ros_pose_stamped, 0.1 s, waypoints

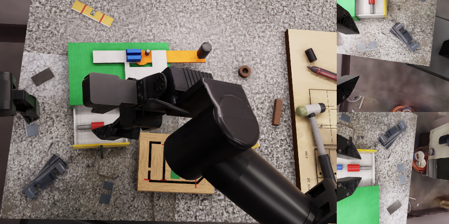R 310 99 71, -16 44 -88, 93 36 1, 33. L 249 251 128, 0 0 -100, -38 93 0, 74. Camera 142 55 866, 28 -9 -96, 30 -94 18
right_pose: {position: {x: 0.3102, y: 0.0990, z: 0.0712}, orientation: {x: -0.548, y: -0.801, z: -0.141, w: 0.197}}
right_gripper: {position: 0.0326}
left_pose: {position: {x: 0.2488, y: 0.2512, z: 0.1277}, orientation: {x: 0.193, y: -0.981, z: 0.002, w: 0.001}}
left_gripper: {position: 0.0740}

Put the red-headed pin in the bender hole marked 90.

right_pose: {position: {x: 0.3093, y: 0.1017, z: 0.0616}, orientation: {x: -0.548, y: -0.800, z: -0.143, w: 0.197}}
right_gripper: {position: 0.0324}
left_pose: {position: {x: 0.2488, y: 0.2514, z: 0.1273}, orientation: {x: 0.195, y: -0.981, z: 0.005, w: -0.003}}
left_gripper: {position: 0.0753}
